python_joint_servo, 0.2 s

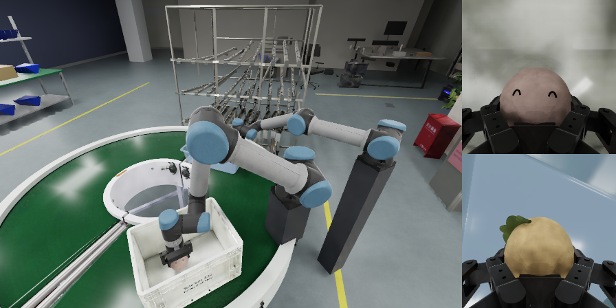R joints -154 1 26 -126 -85 144, 749 239 49, 10 14 -99, -89 46 -2, 69. L joints -111 -31 112 -170 -90 246, 64 841 50, 0 -1 -100, -5 100 -1, 70. Camera -535 871 991, 75 -37 -55, -44 -90 0
right.servo_j([-2.687, 0.018, 0.456, -2.194, -1.489, 2.513])
right.gripper.move(0.069)
left.servo_j([-1.938, -0.548, 1.946, -2.962, -1.570, 4.297])
left.gripper.move(0.070)

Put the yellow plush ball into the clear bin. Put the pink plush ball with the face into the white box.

right.servo_j([-2.686, 0.026, 0.450, -2.193, -1.489, 2.515])
right.gripper.move(0.029)
left.gripper.move(0.031)
